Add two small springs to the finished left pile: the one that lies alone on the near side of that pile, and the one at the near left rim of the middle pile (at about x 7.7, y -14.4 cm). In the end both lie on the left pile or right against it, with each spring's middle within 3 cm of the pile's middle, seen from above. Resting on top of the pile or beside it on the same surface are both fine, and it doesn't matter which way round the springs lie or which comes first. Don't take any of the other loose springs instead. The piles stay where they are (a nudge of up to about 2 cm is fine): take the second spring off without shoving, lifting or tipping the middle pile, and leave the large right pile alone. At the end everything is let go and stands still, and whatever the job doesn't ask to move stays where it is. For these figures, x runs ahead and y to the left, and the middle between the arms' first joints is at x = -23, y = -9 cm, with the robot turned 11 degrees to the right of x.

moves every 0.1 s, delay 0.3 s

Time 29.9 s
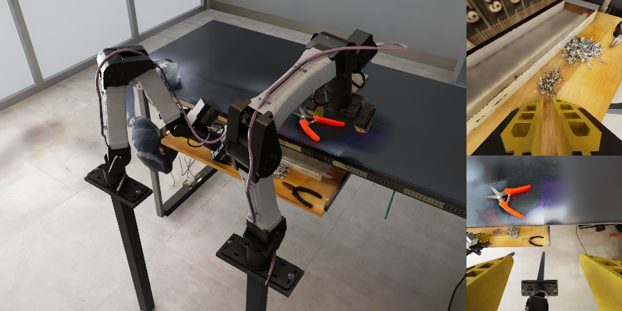C539 R563647462524590536582500443094 L505715512576563512515501401012

hold
L499501499
L499501499
L499501499
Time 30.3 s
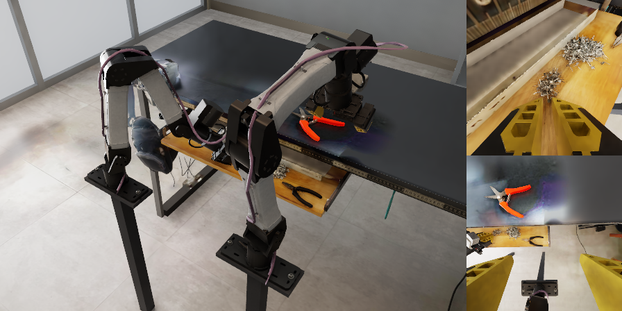C539 R563647462524590536582500443094 L505716512576564511514500401012

L499501499
L499501499
L499501499
L498501500
L498501500
L498501500
L498501500
L498501500
L498501500
L498501500
hold
hold
L499501500500499500495
L499501500500500500495
L499500500500500500495
L499500500500500500495
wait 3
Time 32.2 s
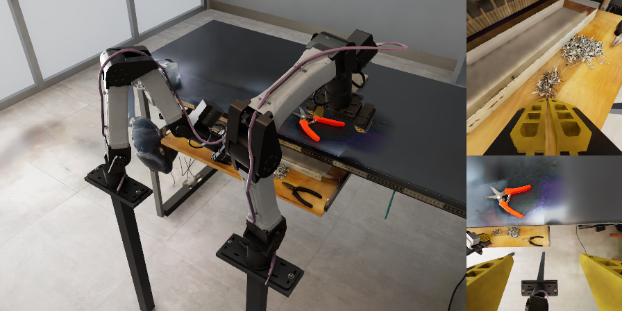C539 R563647462524590536582500443094 L505716512576564511514500401000

hold
L497500499500500500506
L495500498
L493500497
L491499496
L491496496
L491493497
L492486499
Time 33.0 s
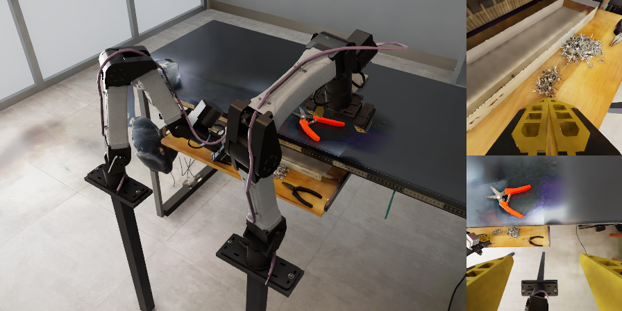C539 R563647462524590536582500443094 L504716512576564511514500401000

L492480501
L493485500
L495493501
L496501501
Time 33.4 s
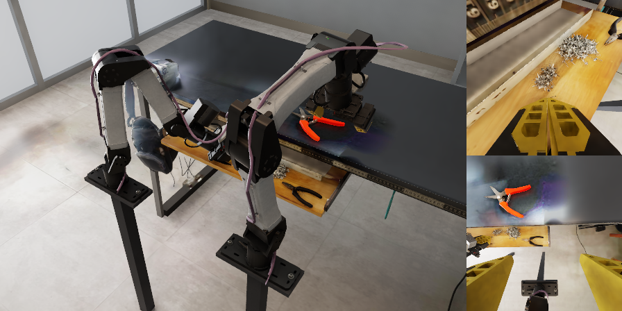C539 R563647462524590536582500443094 L502712511576563511514500401000

L497503501
L498501502
L499500502
L500499503
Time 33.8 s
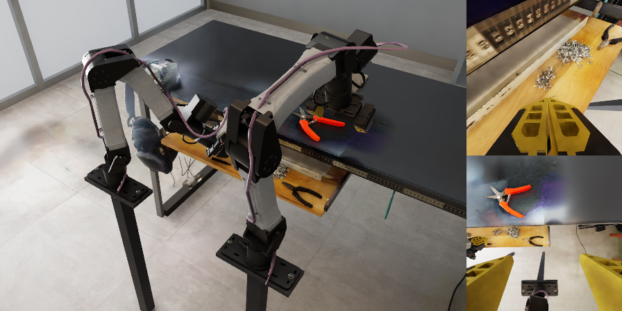C539 R563647462524590536582500443094 L501711510576564510514499401000

L500499502
L500499502
L500499502
L500499503
L500499503
L500499502
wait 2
L501499501
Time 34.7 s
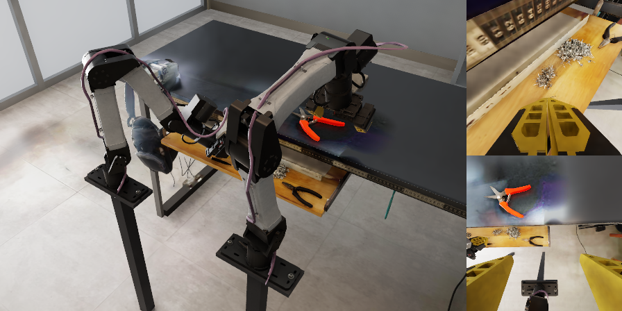C539 R563647462524590536582500443094 L501711511576564510514499401000

L500499501
L500499501
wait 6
L494499508500493501500
L486499514500486502500
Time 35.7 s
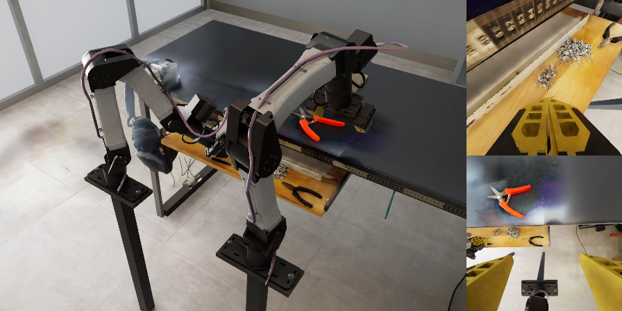C539 R563647462524590536582500443094 L501711511576564510514500401000

L477497522500479501500
L470497526500475501500
L466499528499473501500
L465499528499472501500
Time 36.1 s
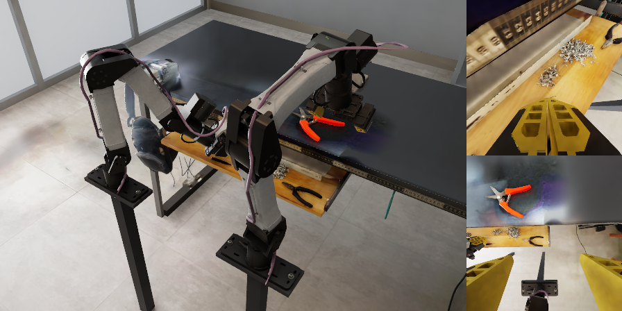C539 R563647462524590536582500443094 L499709513575564516520500402000

L466499528500472500500
L466500528500472500500
L466500529500472499500
L466499530501472498500
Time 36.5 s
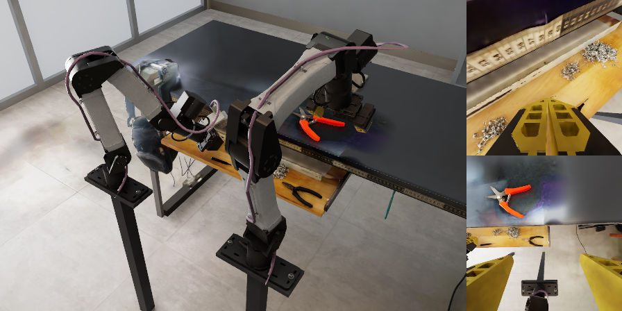C539 R563647462524590536582500443094 L489707521570563533543501410000

L470498529502475497500
L475497527502478496500
L481500526502484496500
L486502523502489496500
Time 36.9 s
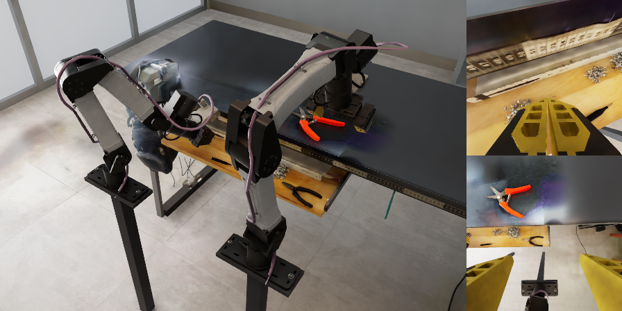C539 R563647462524590536582500443094 L480707530560561551565501424000

L490503518502493497500
L495507511501495498500
L498508506501497499500
L499508504
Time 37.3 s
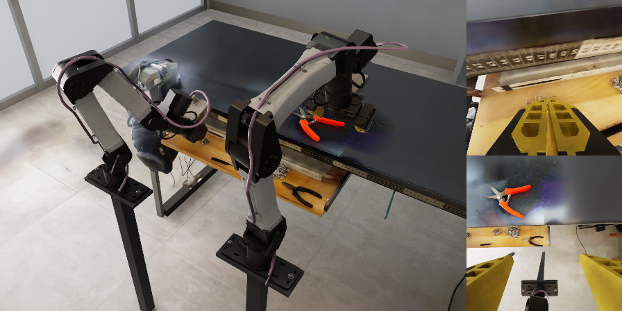C539 R563647462524590536582500443094 L475707536555560558573500431000

L497508502500498500500
L496508501
L496508500499498501500
L496510500499498502500
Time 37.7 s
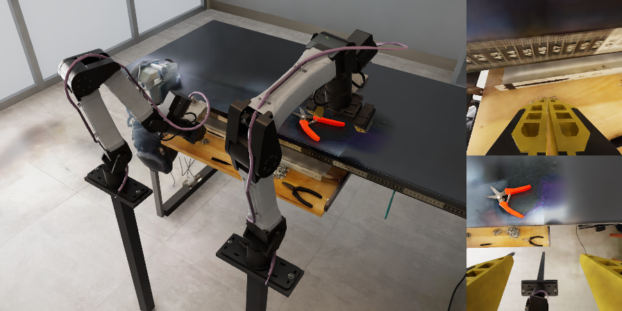C539 R563647462524590536582500443094 L475710537554560559574500432000

L497507500
L497506500
L498504501
L498503501
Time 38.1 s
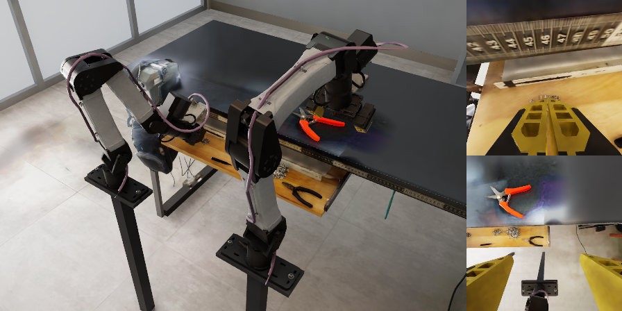C539 R563647462524590536582500443094 L474711537554561559574500432000

L498503501
L498503501
L498503501
L498503501
L498503501
L498502501
L498501500
hold
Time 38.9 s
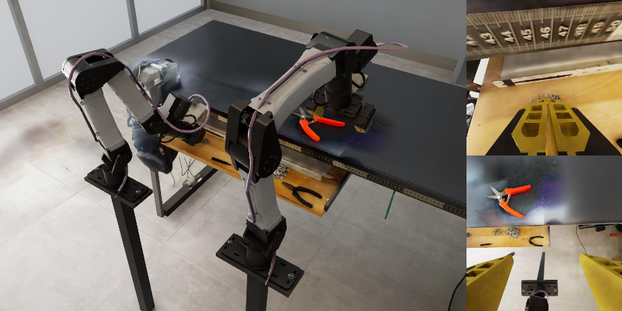C539 R563647462524590536582500443094 L474712537553561559574501433000

hold
hold
hold
hold
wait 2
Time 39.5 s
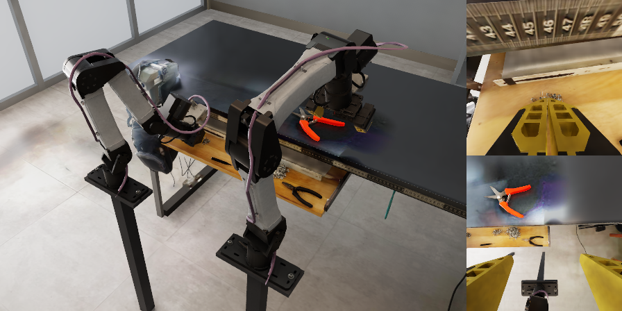C539 R563647462524590536582500443094 L473712537552561559574501433000

hold
hold
L500500500500500500514
L500500500500500500513
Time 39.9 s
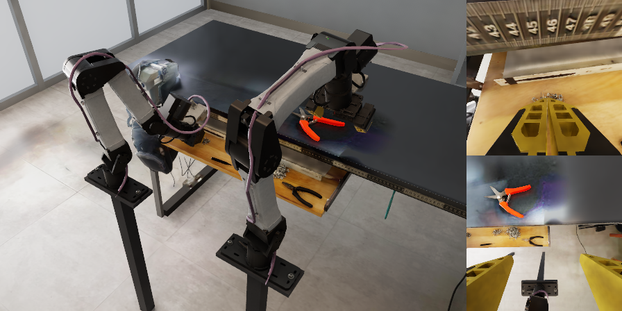C539 R563647462524590536582500443094 L473712537552561560575501434000

L500500500500500500508
hold
hold
hold
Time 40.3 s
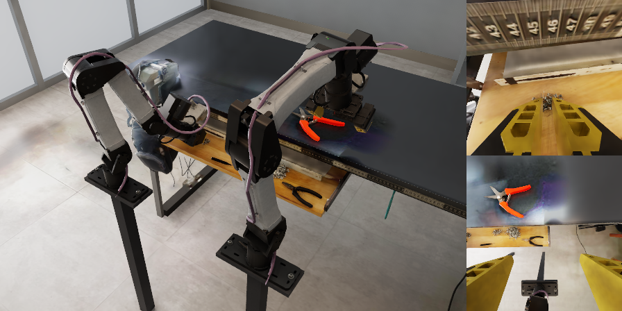C539 R563647462524590536582500443094 L473712537552561560575501434012

L496501497498499502517
L491503494496499505517
L486500489494498506510
L484497486493498507500
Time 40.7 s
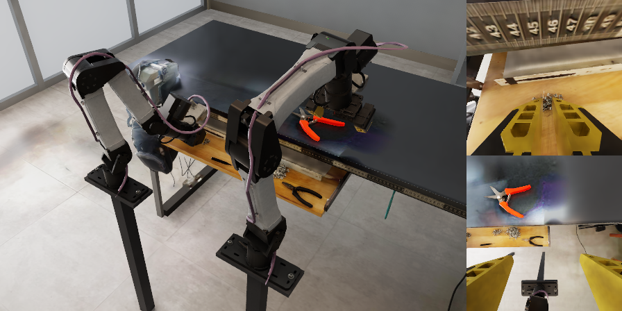C539 R563647462524590536582500443094 L473712537552561560575501434020

L484495483492499508500
L485497482491499508500
L487498484492500508500
L491498488493500507500
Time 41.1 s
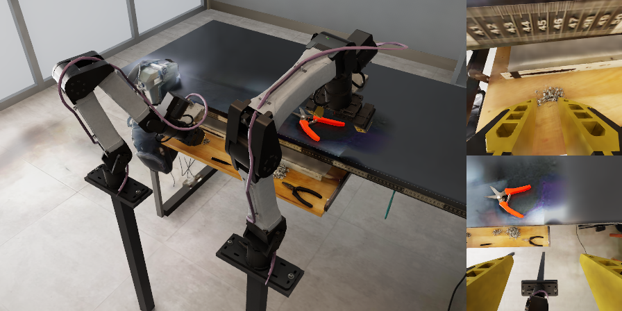C539 R563647462524590536582500443094 L469710534549565558576501435029

L496492491496501504500
L502485493499502501500
L504484496
L504488498
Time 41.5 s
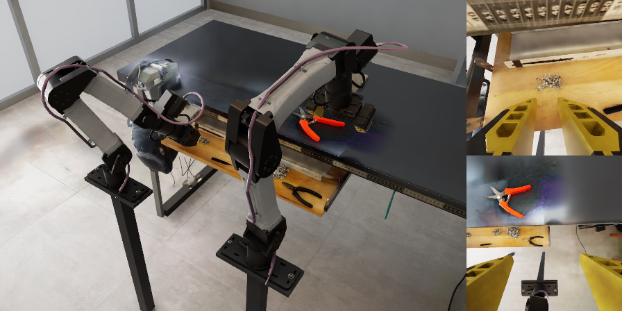C539 R563647462524590536582500443094 L466710530545571554576501435029

L502493500
L502495500
L503494501
L503493501
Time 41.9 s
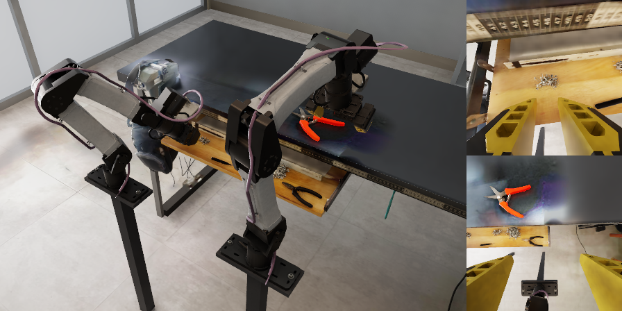C539 R563647462524590536582500443094 L466707529546570554575501434029

L503493501
L503493501
L504493501
L504493501
L504493502
L502495501
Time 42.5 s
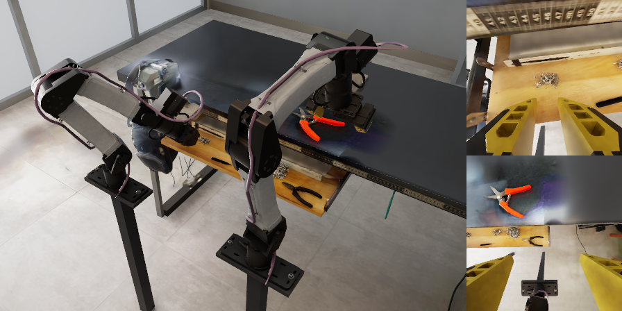C539 R563647462524590536582500443094 L466708529546571553575501434029

L502495501
L502495501
L502495501
L502495501
L502495501
L502496501
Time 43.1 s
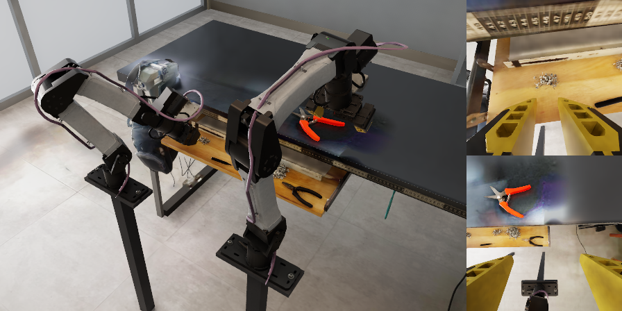C539 R563647462524590536582500443094 L467707529546571553575501434029

L502496501
L502496501
L502496501
L502496501
L502496501
L502496501
L502496501
L502497501
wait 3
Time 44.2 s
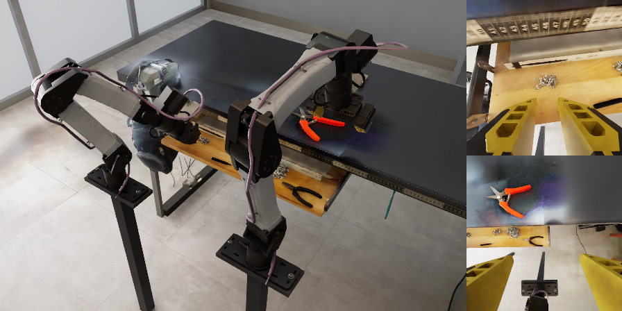C539 R563647462524590536582500443094 L467706529546571554575501434029

hold
hold
hold
hold
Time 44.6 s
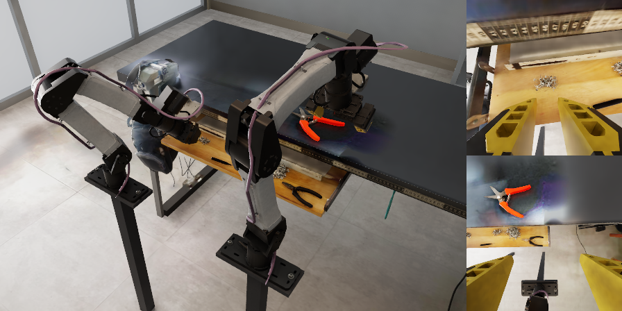C539 R563647462524590536582500443094 L467706529546570554575501434029

hold
hold
hold
hold
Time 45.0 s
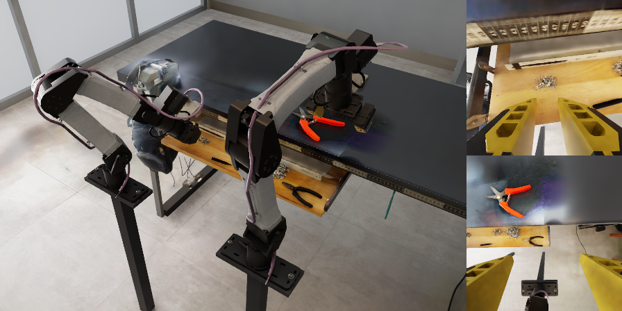C539 R563647462524590536582500443094 L467706529546570554575501434029

hold
hold
hold
hold
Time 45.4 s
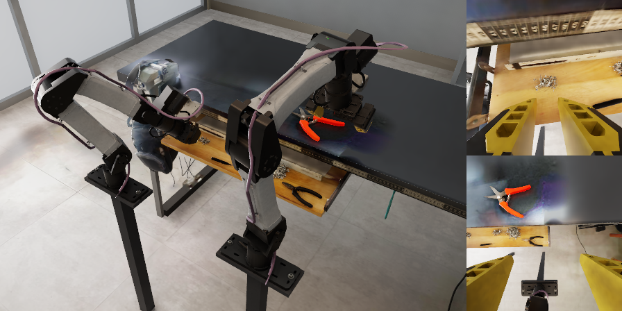C539 R563647462524590536582500443094 L467706529546570554575501434029

done
